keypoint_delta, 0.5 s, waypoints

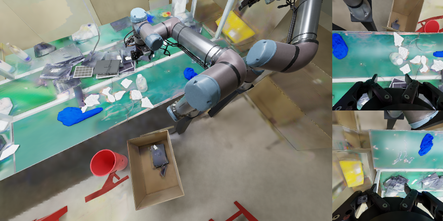R 548 535 1004, -24 89 39, -88 -3 -47, 88. L -161 671 652, -11 99 8, -89 -6 -46, 88. Camera 1728, 0 93 38, 100 0 0

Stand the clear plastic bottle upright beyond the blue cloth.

L443560461526508478525495480
